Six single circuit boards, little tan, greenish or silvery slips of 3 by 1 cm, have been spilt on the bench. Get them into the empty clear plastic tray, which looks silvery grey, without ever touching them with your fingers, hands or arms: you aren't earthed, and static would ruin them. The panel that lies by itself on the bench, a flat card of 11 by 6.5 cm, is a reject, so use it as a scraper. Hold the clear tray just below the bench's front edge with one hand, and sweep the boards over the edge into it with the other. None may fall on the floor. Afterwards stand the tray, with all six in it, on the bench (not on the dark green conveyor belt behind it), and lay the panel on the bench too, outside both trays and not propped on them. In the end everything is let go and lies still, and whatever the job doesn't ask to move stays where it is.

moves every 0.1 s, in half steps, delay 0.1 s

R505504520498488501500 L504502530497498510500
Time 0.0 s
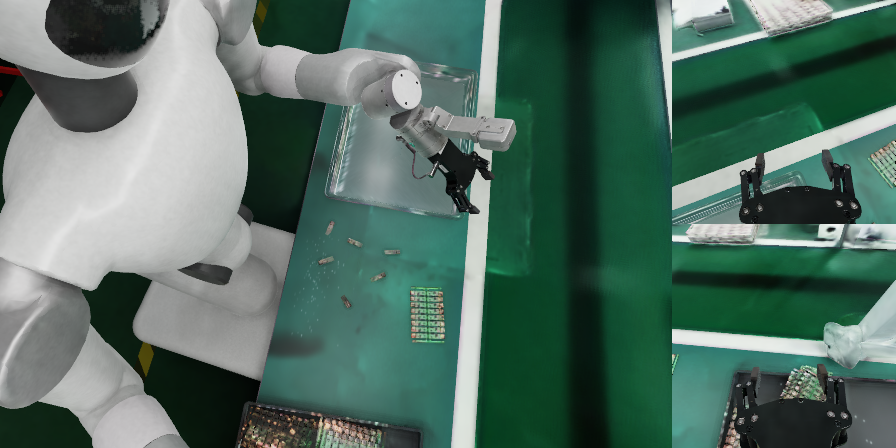C570 R527674203581559498497501400071e412666245 L564677332571561465455502411071e455663395

R509508539497476503500 L508502559494496519500
R508510540498476505500 L516498569495494517500
R507510538497476503500 L515498567495494517495
R511510543497472503500 L512502572495494521495e538450584
R509510537497474503500 L517500572498494518500e535446581
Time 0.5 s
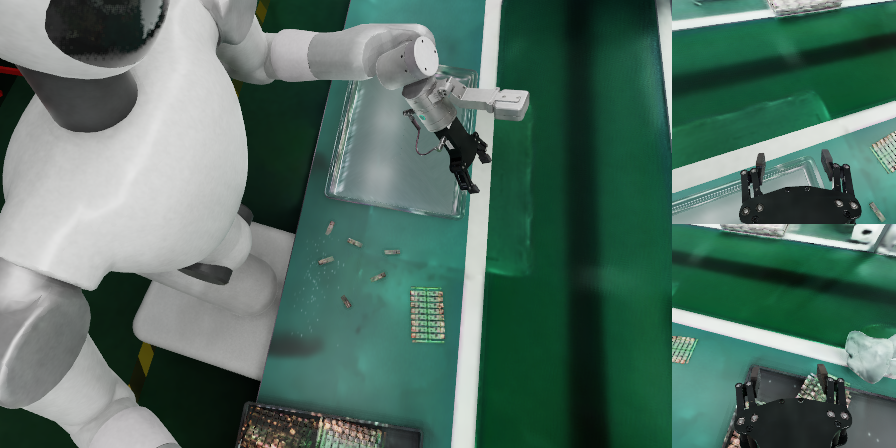C570 R528676211579560511514499401071e411665240 L565677342563568463457490410069e458661399

R509508537495476504500 L517500572500494517500
R510508541495474504500 L513500574497494520500
R509508539497474503500e501480455 L514500571498494518500
R509508537497474503500e502478451 L515500573498494518495
R509512537493474505500 L513502574495496521495e522428558
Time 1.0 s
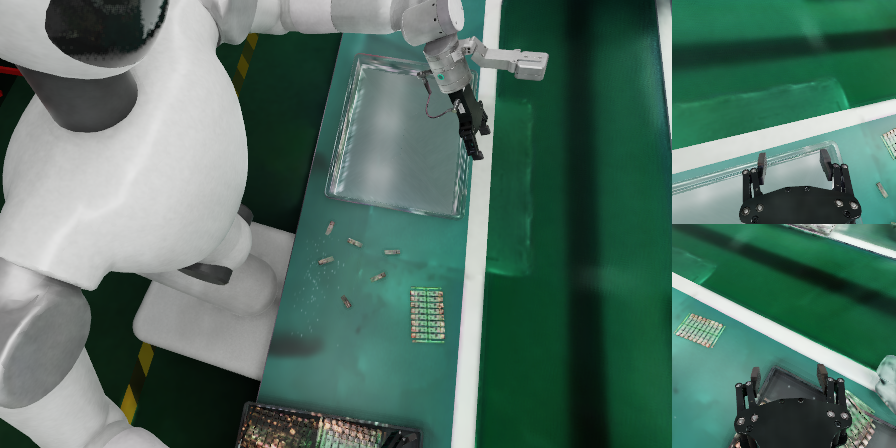C570 R531678223572563529539497408071e412661231 L568678360550578462464478409065e466646417

R510508535495476504500 L514500571495496517500
R511506537496476501500 L512502570498494518500
R510506541496472501500e516472450 L510504571495494521500e525424540
R509506539497476503500e514468449 L511502568496496518500e523424536
R508510529493476505500 L506504570498496518495
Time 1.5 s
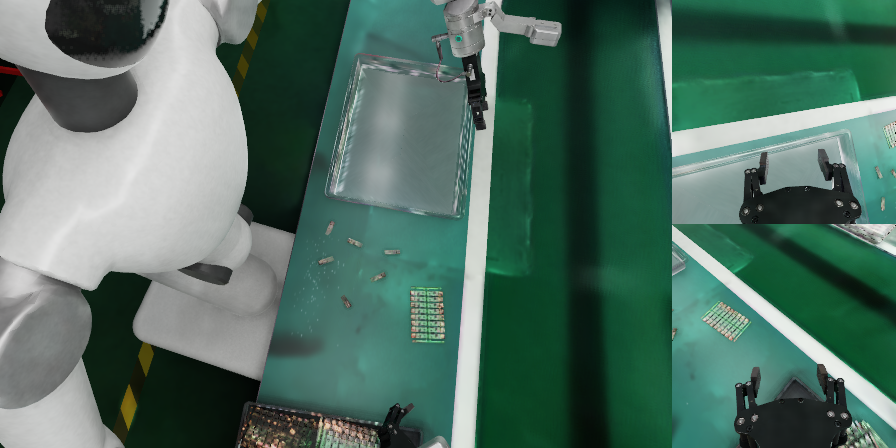C570 R533680234562566542559496419071e416657222 L570678377537583458472467410061e471630428

R510508541495470504500 L499506570498496518495
R510506535497476503500 L502504561498496513500e515438520
R514504533496476501500e534470463 L494506561500496513500e509434520
R513508544494472502500e540462458 L487508570500496513500
R510508528492478503500 L487508560501496510500
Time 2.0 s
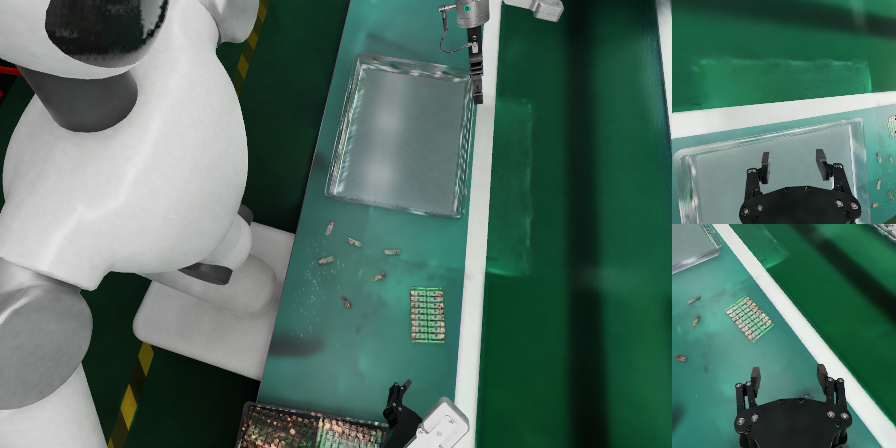C570 R535683244549569554576496436071e424651214 L569679392527586456479461410057e475614433

R511504532496476501500 L479512556503496508495
R512506540497472503500 L471514561503498508495e498410513
R513504538497476503500e546470480 L474512558503498508500e505406509
R515502537496476501500e547464477 L462518562508500506500
R513506531494474502500 L457518558
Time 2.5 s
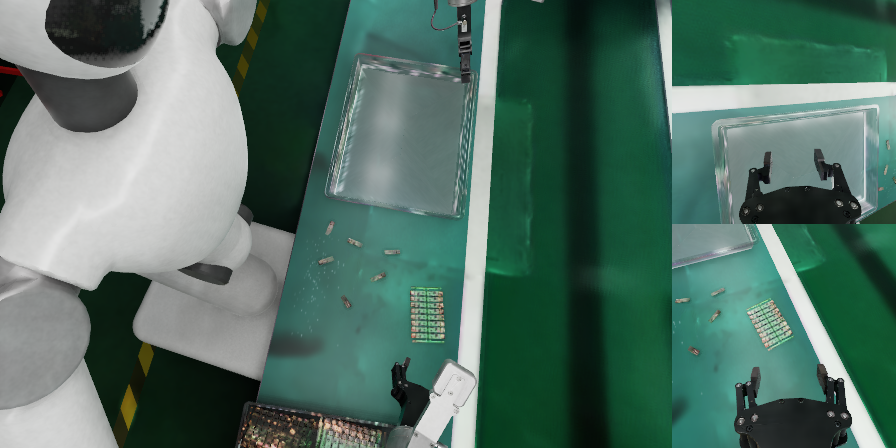C570 R537685254534572561589497454071e435646210 L565681405524587456483459410052e475598435

R512502534496476501500 L450522564513502506500e516414484
R514502540496476501500 L451522553508500504500
R513506542496474501500e559470500 L455514552
R513504542496476501500e556464495 L456514549505500502500
R515504531494476502500 L458512551507498502494
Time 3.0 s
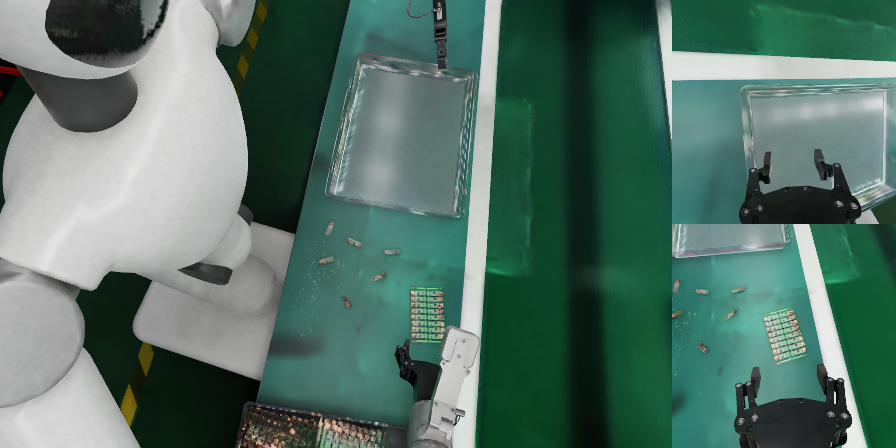C570 R538688264518574565597498475071e447641210 L554685418523589461483464408052e477578433

R514504535497474503500 L460512548504500499494
R513506538498478501500 L459514546504500501500
R509502525498488501500e532472501 L476508529
R505510513498492501500e523470494 L483504523e489500504
R506518500496494499500 L483504523e487502505
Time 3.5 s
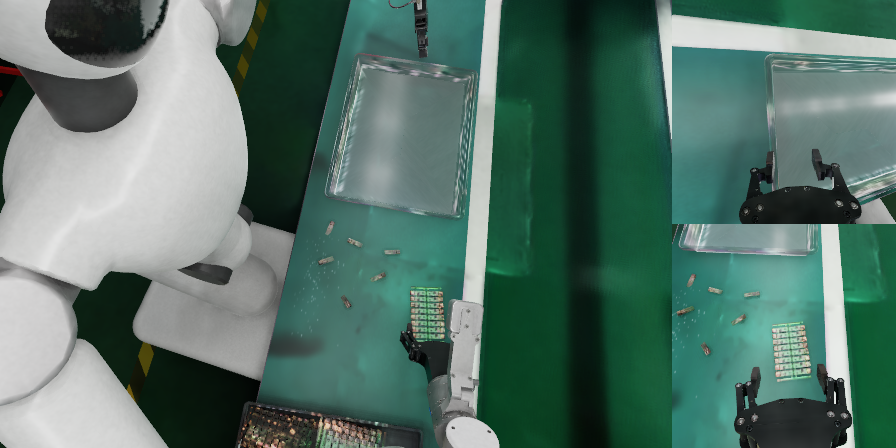C570 R540690272505575565600500492071e458636213 L546688428523590464483467407047e477574431

R504518505498494501500 L483506523502500499500
R503516509 L485504518
R502512506500496500500e515476495 L486502515
R502510506e516470490 L489502512
R504508494496498499500 L493502511
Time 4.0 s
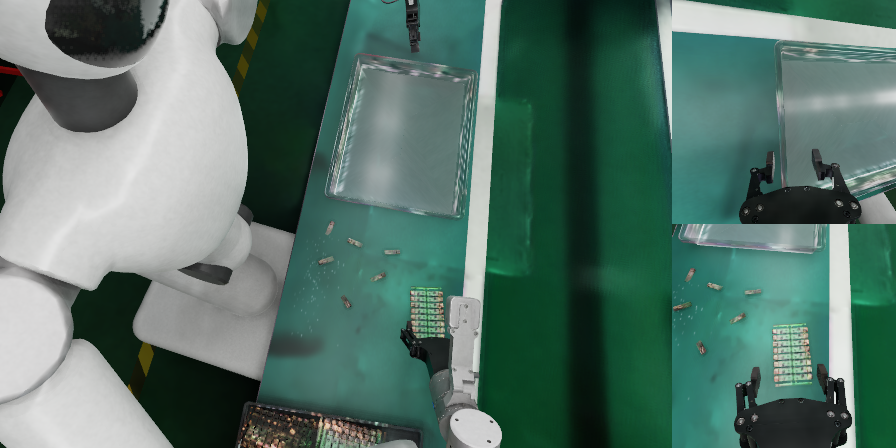C570 R541694274502576565600500497071e462633213 L542689433523591465483468407047e475574432

R504506499 L493502511
R501508504498496501500 L491502512502500499500e489504504
R501510504e514480497 L491502512e487504505
R501506504e513476493 L497502503
R502502493
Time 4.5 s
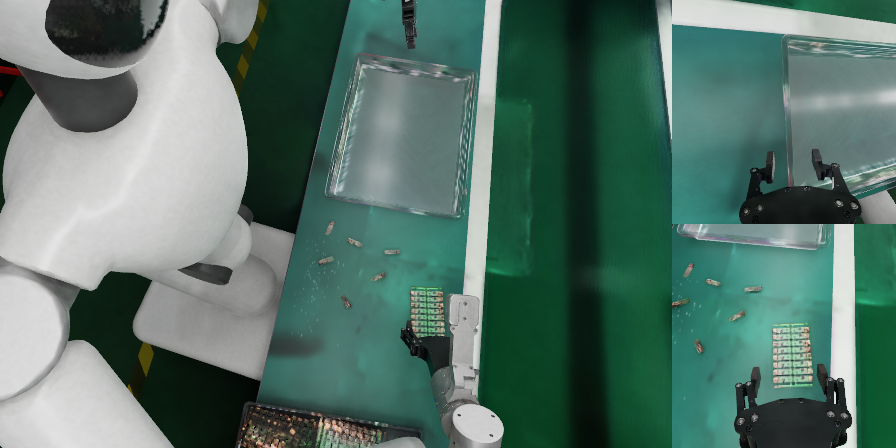C570 R541696275501576565600500499071e464630213 L540689435523591466483469407047e474574432

R502500495
hold
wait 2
R504522505 L509526490500500500492
R508540510500502500500 L518548479500502500492
R502536512 L514538478500502500494
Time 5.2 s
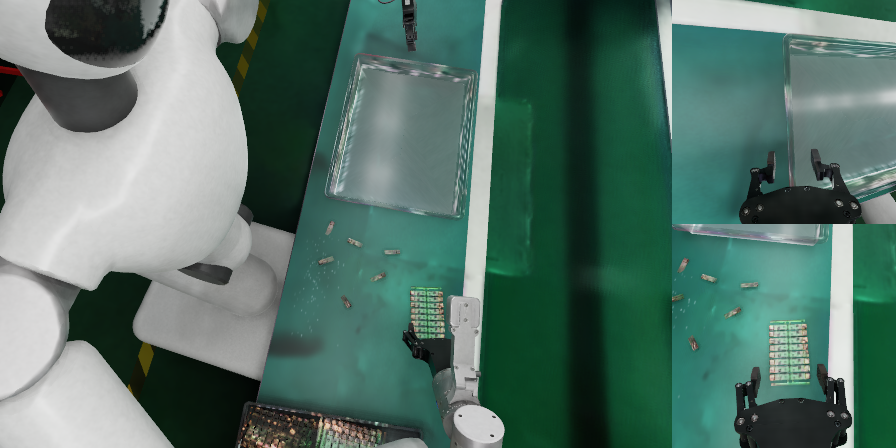C570 R542697274501577564600499498071e465628213 L541691435523591466483469406044e474576433

R501530508 L512530485500500500493
R502534506e510498509 L512534487500500500494
R500526506e510494505 L506526487
R500516500 L506520492500500500494
R502512499 L508522493502500499494
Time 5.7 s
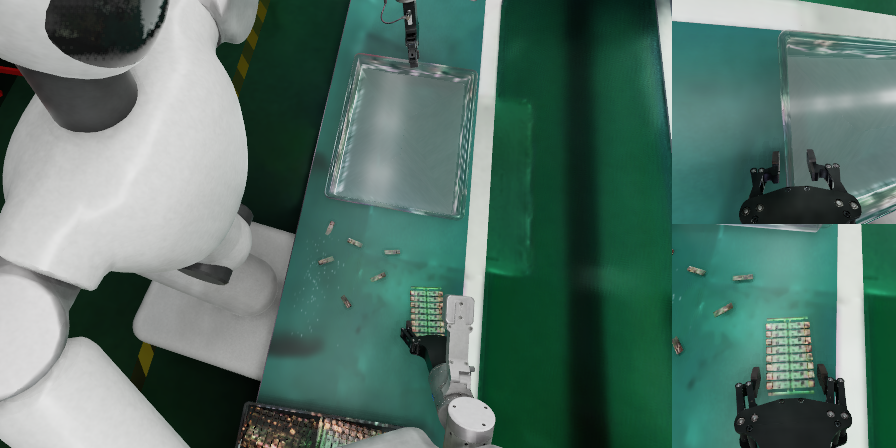C570 R542705276501577564600500498071e467630216 L543700430523591465482469407034e475585435

R500516500 L507524489
R499512503 L504512494
R499510503 L504510499500500500495
R498510501e504490499 L504510499500500500495
R497512499e505488496 L504512494
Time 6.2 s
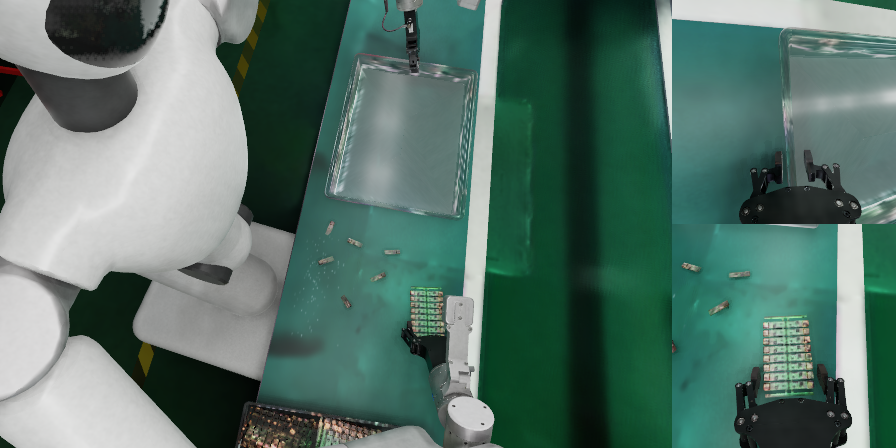C570 R543708277501577564600500498071e468630217 L544704429523591465481469407025e475590436

R501508496 L505510496
R501506497 L505510496
R501506502 L505510496
R500506500 L505506496
R498504501 L504502499500500500476
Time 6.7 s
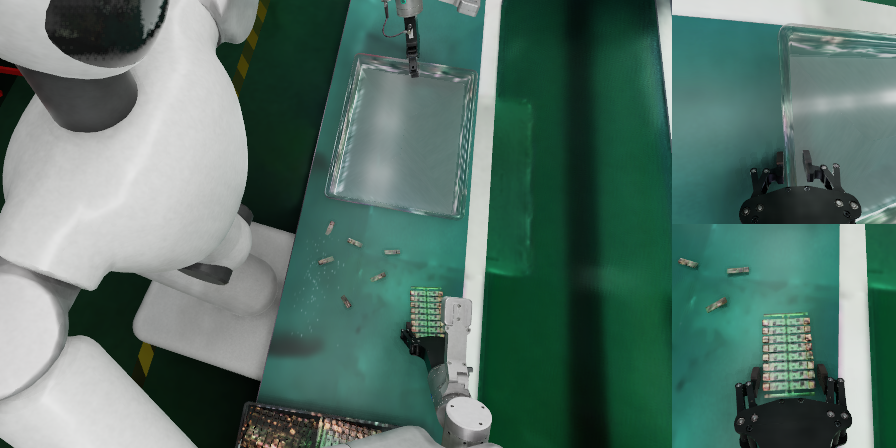C570 R543709276502577564600500498071e469629218 L545707428522591465482469407023e475593436

L504500501500500500476
R498504501 L504500501499500498487
R498504501 L502498499
hold
hold
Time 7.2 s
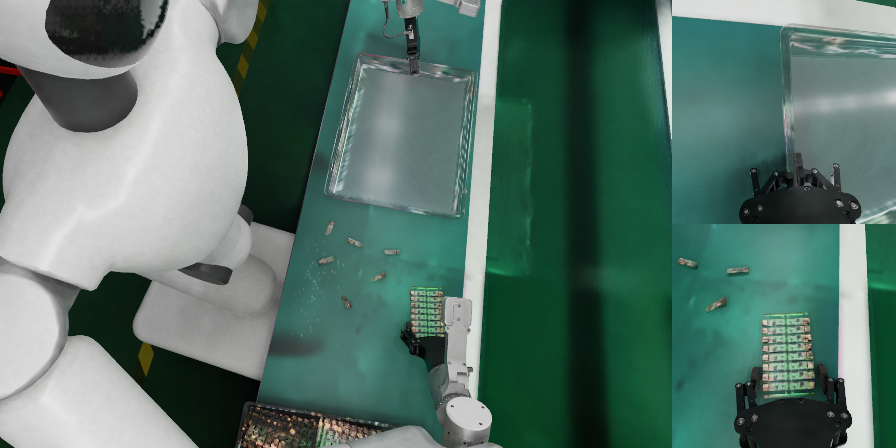C570 R543709276502577564600500498071e469629218 L545707428523591465481469407003e475592436

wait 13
R498502501 L484478502
L465456504
R498502501500502500493 L441468512
R498502501500502500493 L425492509
R497502499500500500494 L418504508
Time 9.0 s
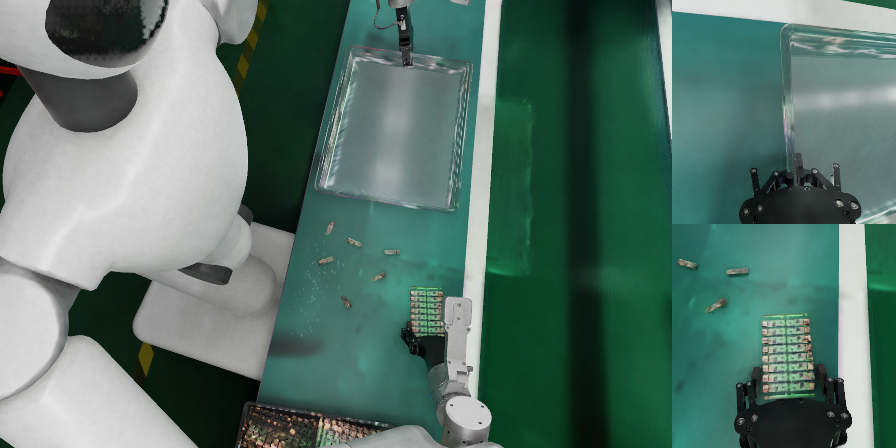C570 R543709277502577564600500497070e469629218 L540701428525590465481469407003e475582434

L447502506
R499502496500500500491e505488496 L447502506
R499502496500500500492e505486496 L437500503
R500502494498500501493 L420502507501498504498
R500504494498500501493 L446500504
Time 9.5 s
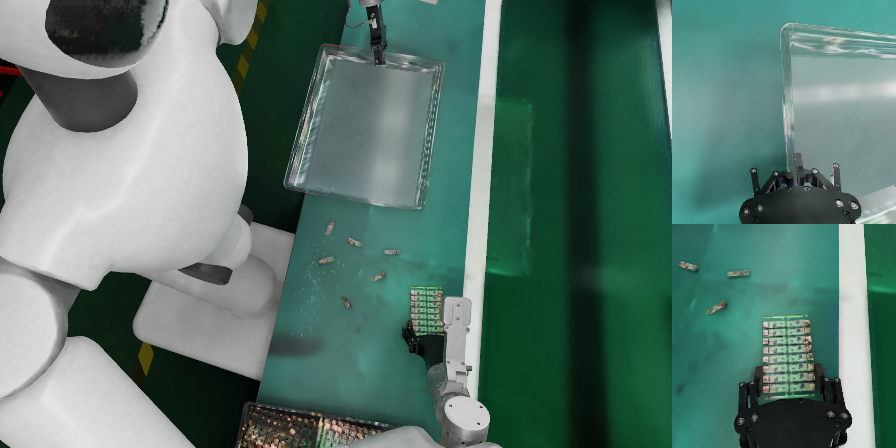C570 R543709277502576565600500497064e469628217 L524702430524591465481469407003e475574432

R499502496498502501460 L447500506
R499502496498500501460 L439500507
R499502496500500500460 L422502506
R499502496 L448502503e489492500
R499488498 L448500503e488494502
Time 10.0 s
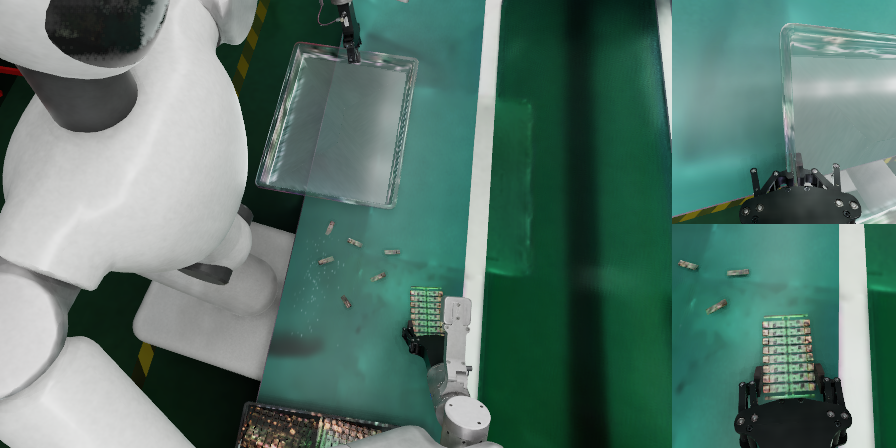C570 R543709277502576565600500497064e469627217 L507702431523591466482469406003e474569430

R499472498498498501490e504474488 L440498504
R502458499e505468485 L424500506
R507464502 L448502503
R507472502499494498490 L448502503
R505476502497488499490 L436500504
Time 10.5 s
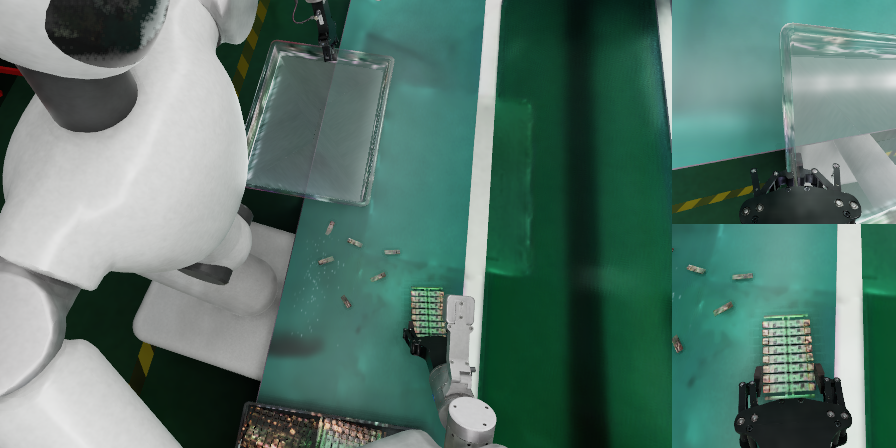C570 R543705276501577563600500498064e469624215 L495702433523591466483469406003e473567430

R508470506496486495490 L419500505
R507478508497492497490 L446502502
R507480508497490497490 L446502502
R506480506495484498490 L435502502498498501498
R508476506495482498490e529466517 L418502503
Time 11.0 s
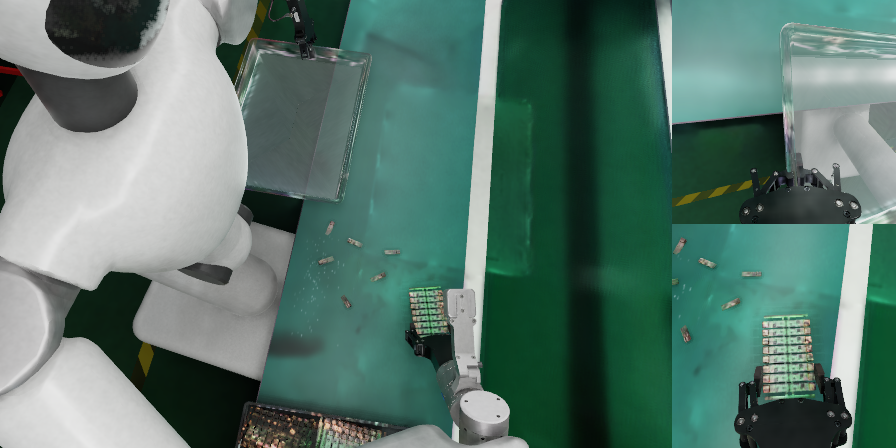C570 R543701275496580559600499508064e473621216 L480702434524591466482470406003e473568430

R509480507497488497490e523468511 L447502500
R510480503496488495490 L448502501
R508480506497484497490 L436502504
R508480506493480498490 L418502508
R509484507497488497490 L446502504
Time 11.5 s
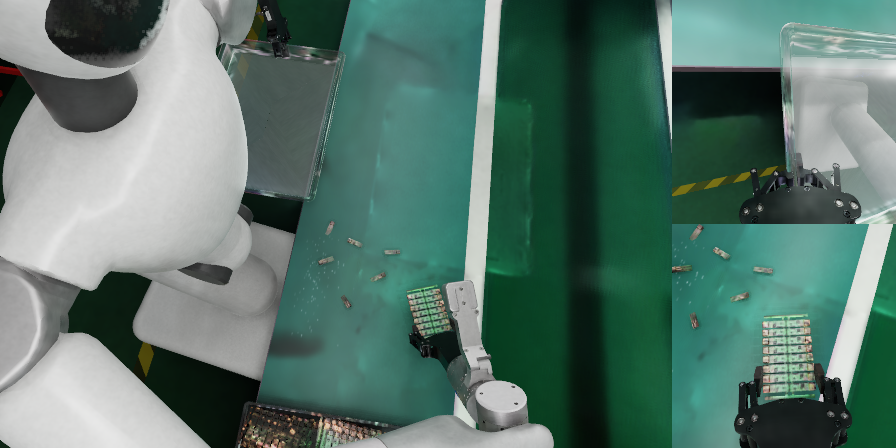C570 R543698275489584554598499522064e477616220 L464702435524591466483469406003e473573432

R509482507496484495490 L452520502
R508482504492478494490e527464529 L448536501
R510480509494482496490e526462527 L451532498
R511480507492484496490 L475544496
R506484506494482496490 L492562496
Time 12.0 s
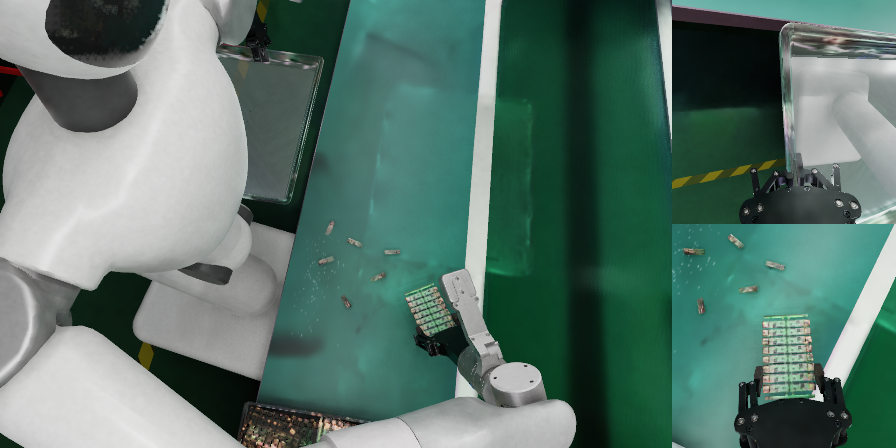C570 R544696276484587547594498535064e482611225 L453706436524591466483469406003e473582435

R506484511494480496490 L497576491
R505488509497488497490 L500548494
R507486513497486497490e516474522 L502546487
R504488511494480496490e518468528 L503560484
R508484510493480492490 L505566477
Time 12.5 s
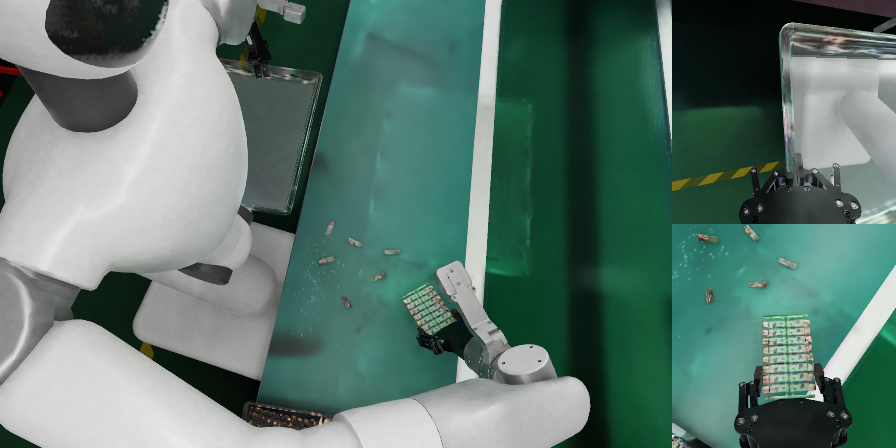C570 R545695276479590539587499549064e486608230 L452721435523591466484470406003e472594437

R507486514495480493490 L511542458
R503488516494478494490 L517522439
R502490518494480496490 L520512431
R500490519496480495490 L521504433
R500492517496480495490e510472524 L519500428
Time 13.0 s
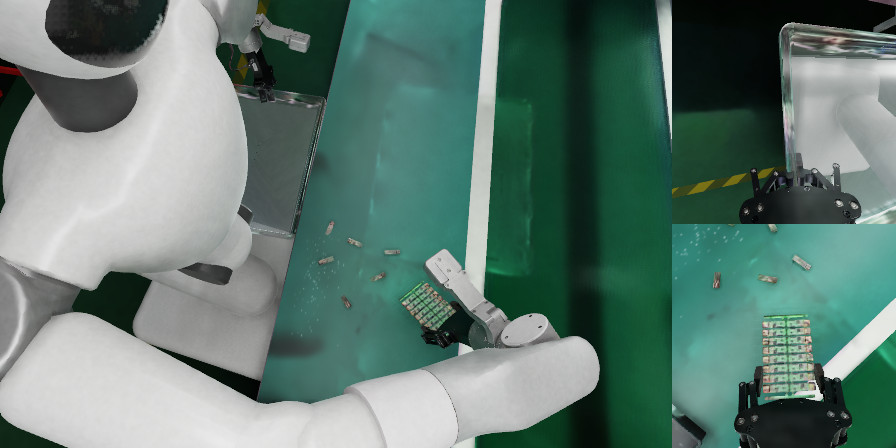C570 R545693278478593529577499563064e489604236 L454730423523591466483470406003e472599437

R500492519495480493490e511468526 L522500422
R504490511496486495490 L516500448
R502492516498486494490 L509498448
R500496519496484495490 L506500439
R498494524496480495490 L508498419
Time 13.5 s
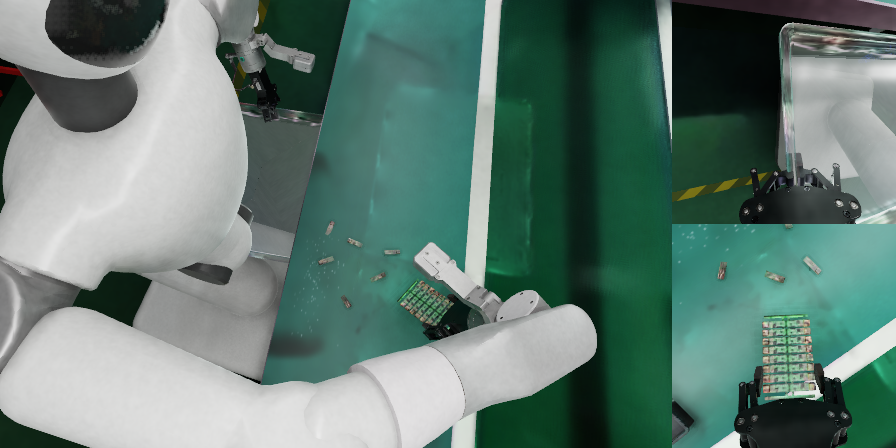C570 R545693281478595522568498574064e490600240 L457730408523591467484470406003e472598437

R498494518499488496490 L507500447
R498494518499488496490 L500498445
R498496518498484494490e505476520 L496500436
R496496525497480492490e506476523 L496498415
R499494515496486495490 L499500443
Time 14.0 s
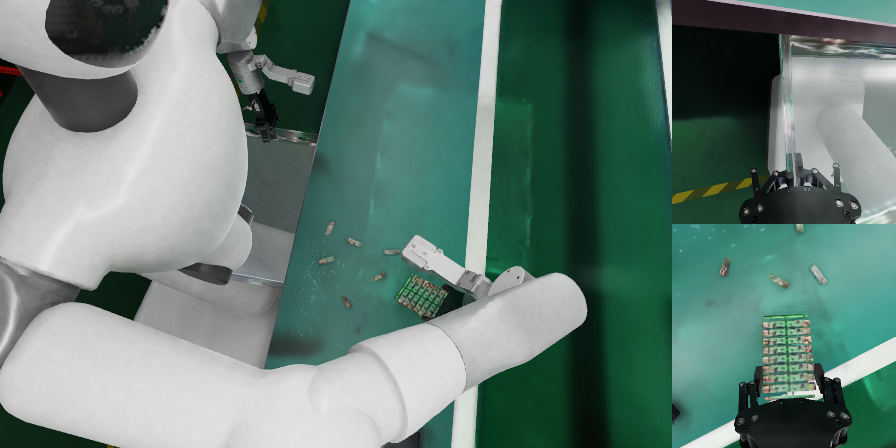C570 R544694285479596517559498581064e491598243 L457729395523591467484470406003e472600437

R498494518499486496490 L497498444
R498498520496482495490 L496500436
R495498523496480495490 L495498419
R497496520499486496490 L499498443
R497496516499490496490 L498498452
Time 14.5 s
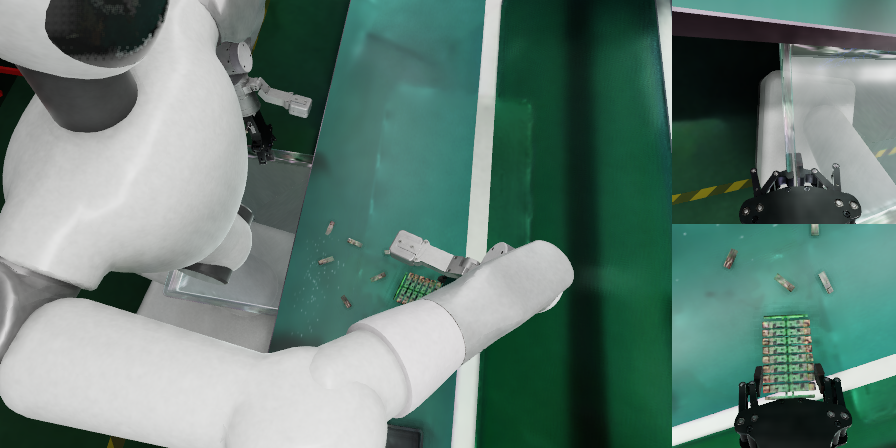C570 R544694288482598510546499589064e492596247 L456729380523591467484470406003e472606436

R496496514499490496490 L498500458
R496496514499490498490 L499498454
R498496511499492498490 L500498464
R500496511499494498490 L500498470
R499496509 L500500475
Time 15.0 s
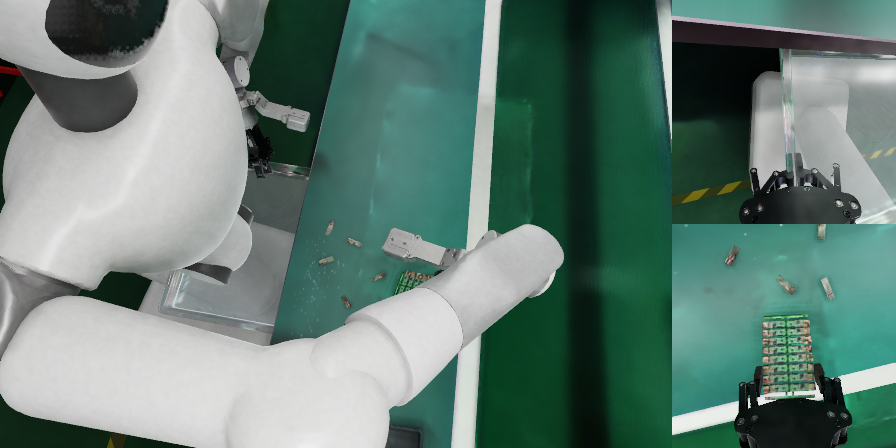C570 R543695290484599507539500592064e492595249 L455729371523591466484470406003e472611435

R499496509502496499490 L501500478
R498496507502496499490 L502498480e490508501
R498496507500496500490 L502498482e490506501
R498494507499496498490 L497500484
R498496507 L497500484
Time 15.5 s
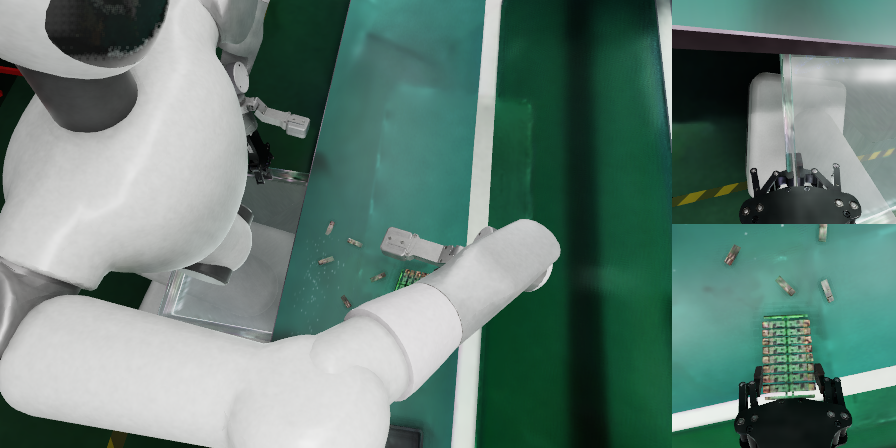C570 R543695291485599505536500593064e493594249 L455729367524591466484469406003e471613435

R500496506500498500490e499504496 L500498487
R501496504e499506496 L501498491
R498496507 L500500494
R499496503 L501500496
R499496503 L501500496
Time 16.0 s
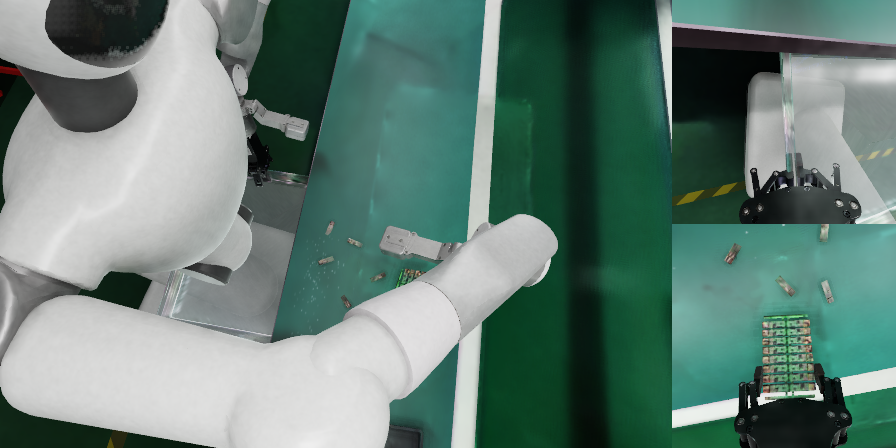C570 R543695292485599504534501594064e493595249 L455729365523591466484469406003e471614435

R499496503
hold
hold
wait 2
R499512503500498500490
R497526503500496500490
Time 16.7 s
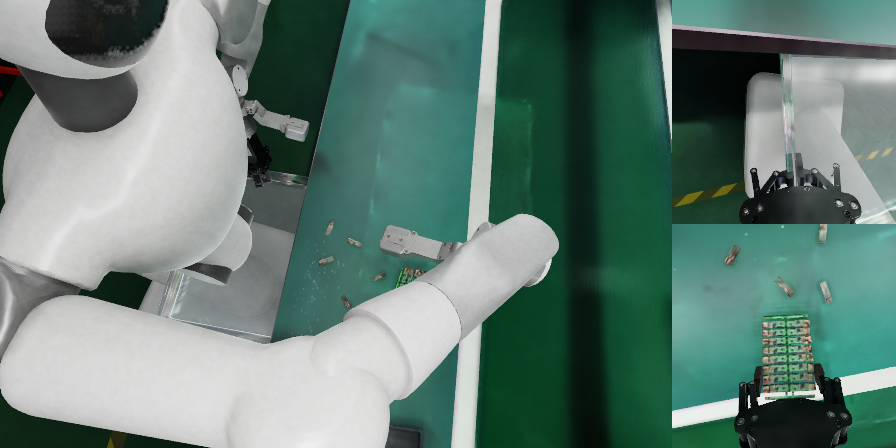C570 R543694292485599505534500594064e493595249 L455729365523591466483469406003e471615435

R493536505
R492536503
R474522509
R454510514
R438506517501496502490e492496460
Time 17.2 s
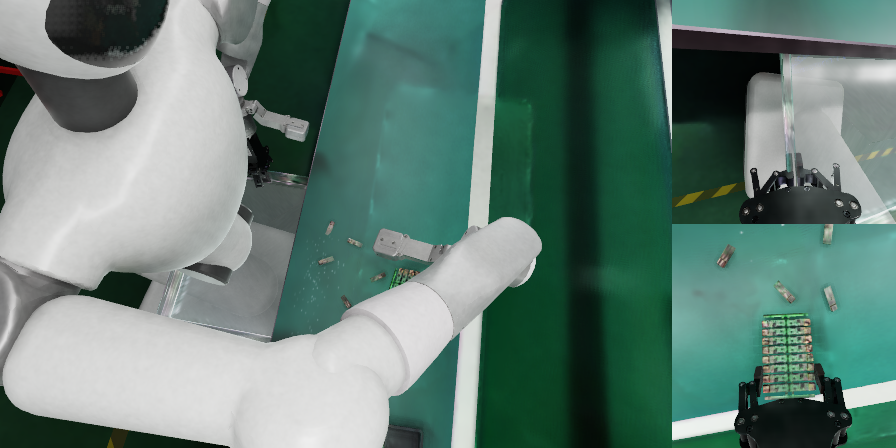C570 R540700294486599505533500594064e492597249 L455729365523591466483469406003e471615435

R441502514e492500458
R436504522
R438502522500496500490
R439500519
R441500519500496500490
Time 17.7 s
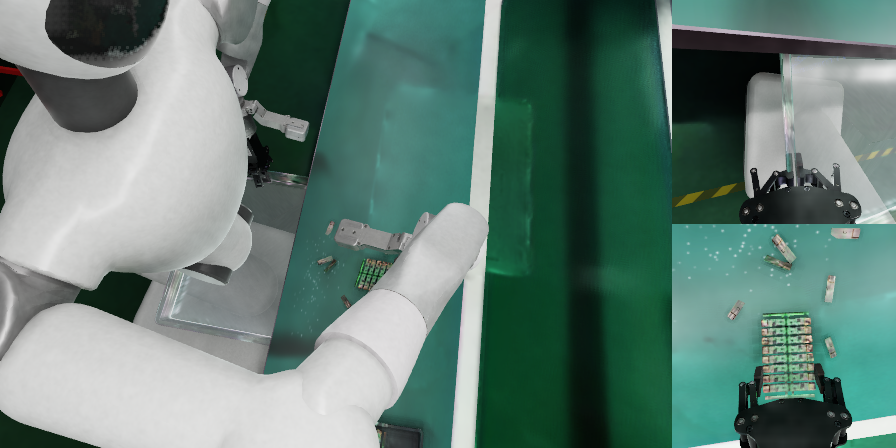C570 R526701298485599505531500595064e491596242 L455729365523591466483469406003e471615435

R443502518e493506479
R441502519500494500490e493510481
R435504521503494501490
R437504520501494502490
R439502519500494500490
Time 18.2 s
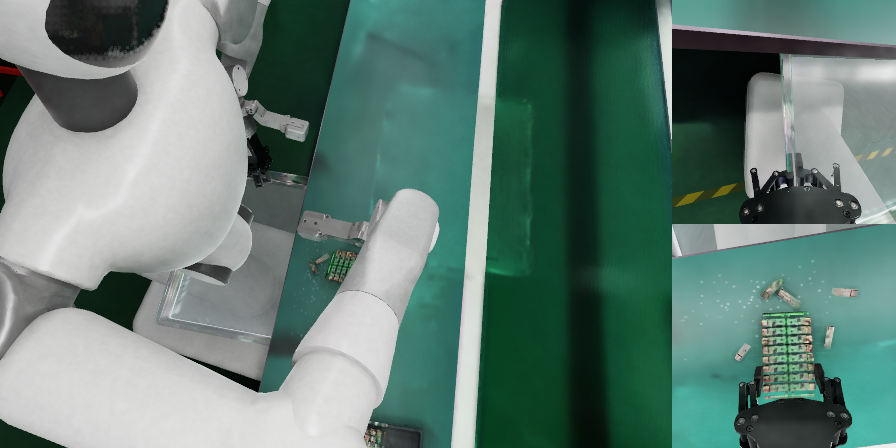C570 R509702303485599504527500596064e490595238 L455729365523591466483469406003e471615435

R439502519500494500490
R438502517500494500490
R441504514500494500490e498514494
R447504512e498516494
R450504513501496502490
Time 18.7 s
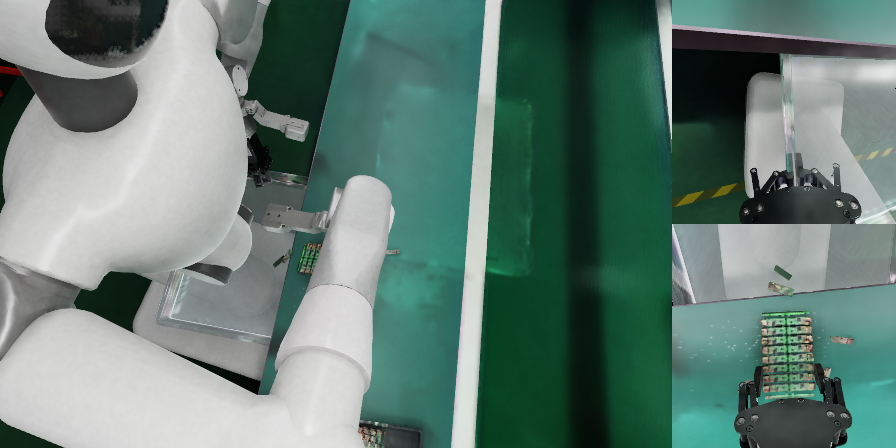C570 R495702308485599503523500597064e490596238 L455729365523591466483469406003e471615435

R459502510
R463502511
R479484505
R490466501
R526470484499500496490
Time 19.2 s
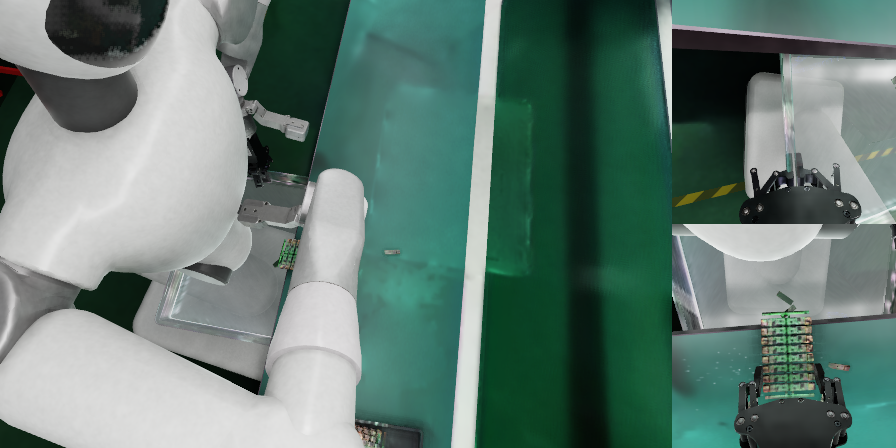C570 R486700310484599503521500598064e489596237 L455729365523591466483469406003e471615435

R555486468
R568496459499502496490
R548498468
R546498469499504496490
R555498464498502494490
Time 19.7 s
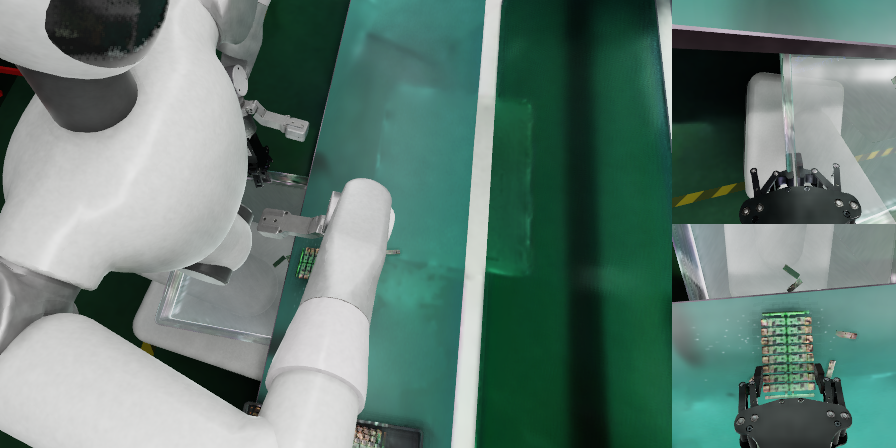C570 R497697303486599503521500598064e488593233 L455729365523591466483469406003e471615435

R566498458498502494490
R545498471
R547498471499504496490
R555498464
R564496459501502496490
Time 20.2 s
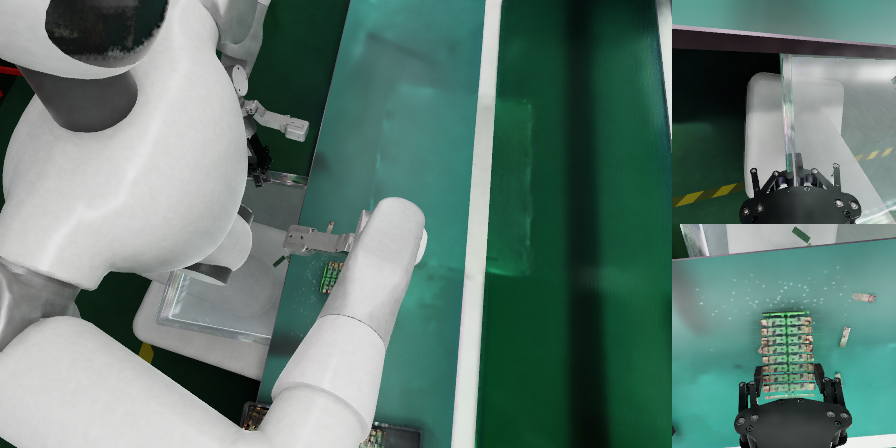C570 R508697296489599502522500597064e487592231 L455729365523591466483469406003e471615435

R547498471
R538498474499502496490e501486504
R534500477e502486506
R534498477
R526498484499502498490
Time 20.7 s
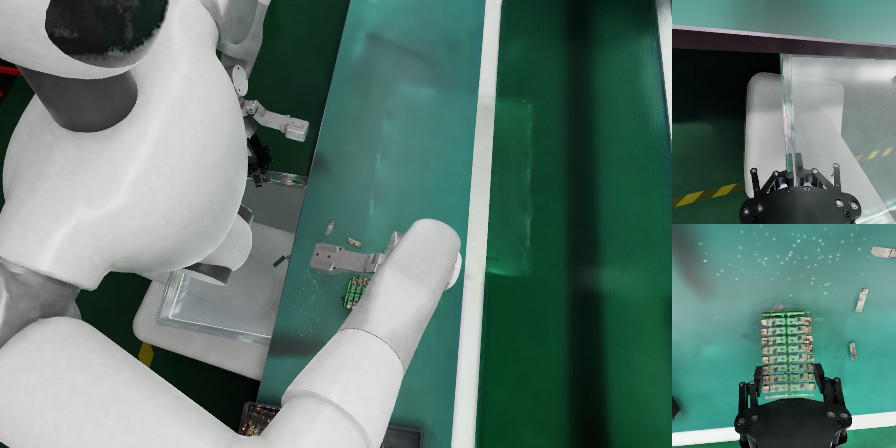C570 R520696288491600502523500597064e486590230 L455729365523591466483469406003e471615435

R521500488
R518500490
R514500491
R510502492
R510502492499500498490
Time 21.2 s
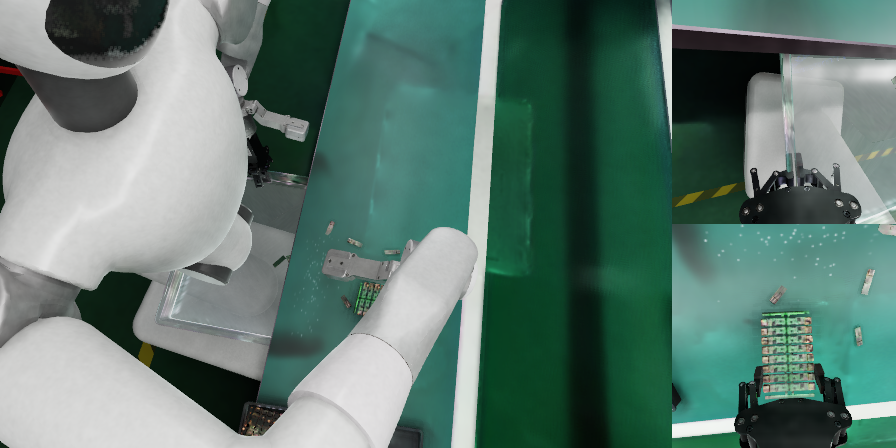C570 R525695285492600502524500597064e486590230 L455729365523591466483469406003e471615435

R511502494
R510502492
R509502495
R503502497
Re502492506
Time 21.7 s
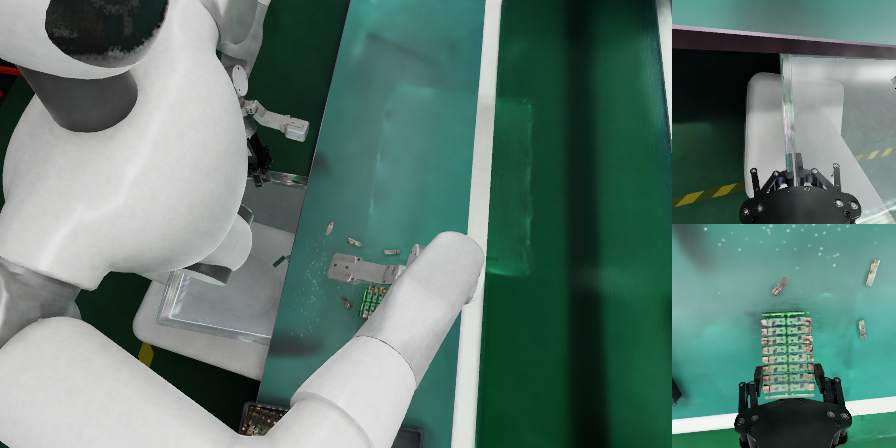C570 R527695284493600502524500597064e486590230 L455729365523591466483469406003e471615435

Re502492506
hold
hold
hold
R499514503
R499526503
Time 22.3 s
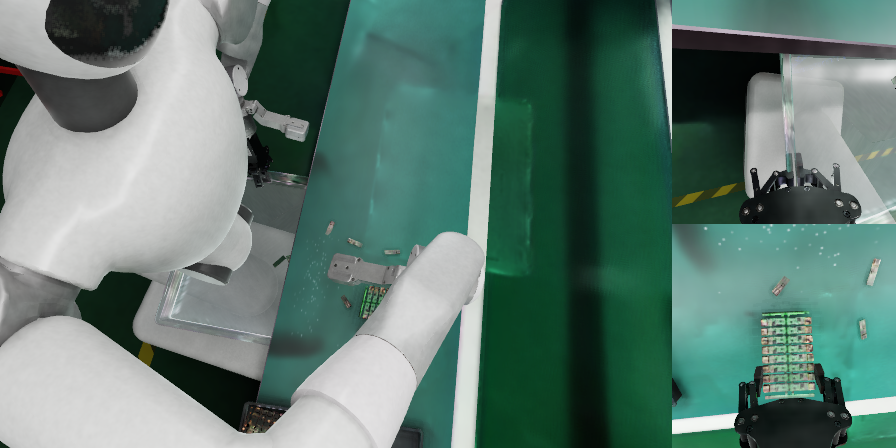C570 R527696284493600502524500597064e486589230 L455729365523591466483469406003e471615435

R496534501
R496532499
R472520504
R450510509
R432506511e486504473
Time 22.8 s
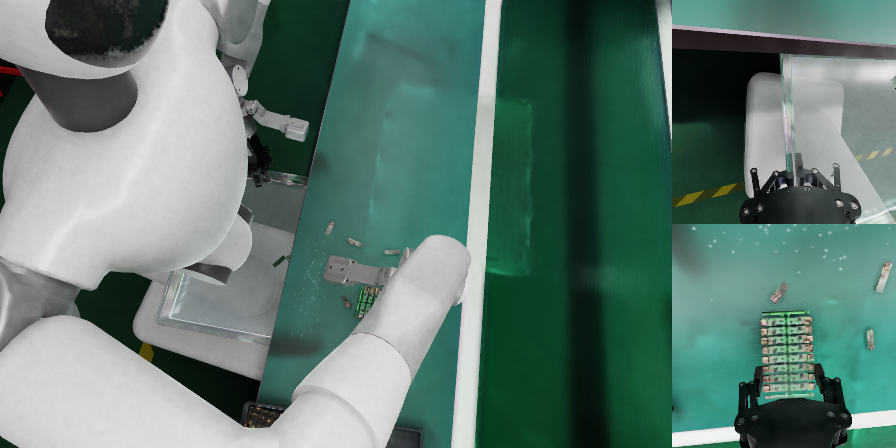C570 R525701284493600502524500597064e487592231 L455729365523591466483469406003e471615435

R431502509500498500490e486506473
R428504512
R430502512500498500490
R432502511
R430502512500498500490
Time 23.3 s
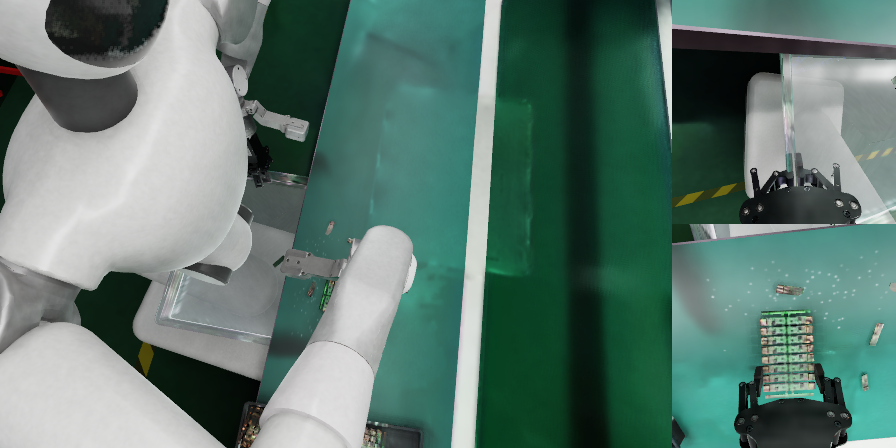C570 R506702288493600502523500597064e484592225 L455729365523591466483469406003e471615435

R432504511
R432504511500496500490
R438504509
R442502510e495514493
R453502506e498514494
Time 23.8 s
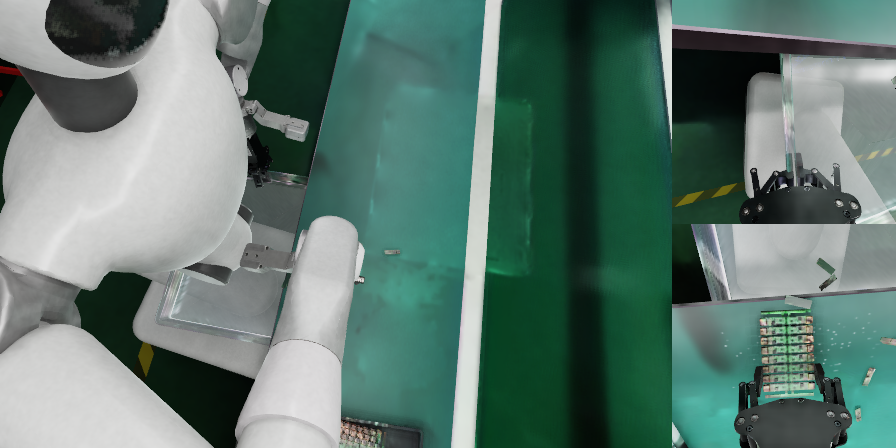C570 R490703291494600501521500598064e483592224 L455729365523591466483469406003e471615435

R458502508
R476484504
R490466501
R532472506
R562488512499502496490
